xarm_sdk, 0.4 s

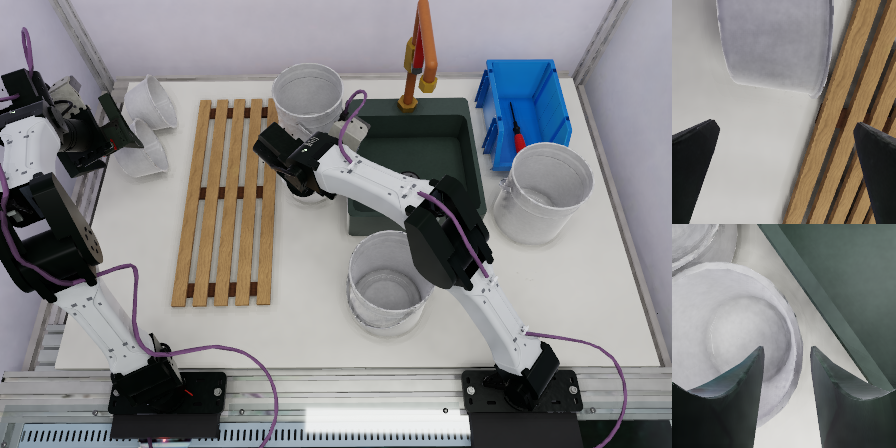R 409 21 91, 68 -32 -66, -56 -81 -18, 30. L 438 439 135, 60 -14 -79, 28 -89 36, 87. Camera -171 1 943, 48 1 -88, 0 -100 -1
right.set_servo_cartesian([409.2, 21.3, 90.8, -164.6, -47.1, -46.0])
right.set_gripper_position(293)
left.set_servo_cartesian([437.8, 438.7, 134.9, 155.3, -29.5, 30.0])
left.set_gripper_position(845)

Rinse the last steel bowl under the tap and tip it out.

right.set_servo_cartesian([407.8, 16.8, 75.7, -166.9, -47.3, -44.3])
right.set_gripper_position(298)
left.set_servo_cartesian([435.0, 437.6, 132.1, 155.7, -28.8, 29.5])
left.set_gripper_position(850)
